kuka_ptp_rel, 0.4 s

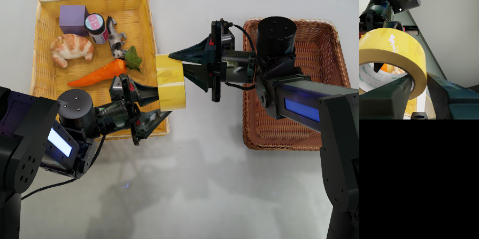R joints 6 127 63 38 -68 94, 429 -28 244, 20 97 -17, 52 4 85, 19. L joints -20 142 49 79 54 -107, 377 -11 172, 31 -94 -16, -51 -2 -86, 45. Camera 148 -24 897, 25 -1 -97, -4 -100 0

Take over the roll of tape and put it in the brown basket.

R: PTP_REL {A1 -1.75, A2 -2.42, A3 3.11, A4 -17.86, A5 0.19, A6 -14.18}
R: GRIP(0.0)
L: PTP_REL {A1 2.74, A2 -1.17, A3 -2.80, A4 0.55, A5 2.66, A6 1.18}
L: GRIP(45.3)
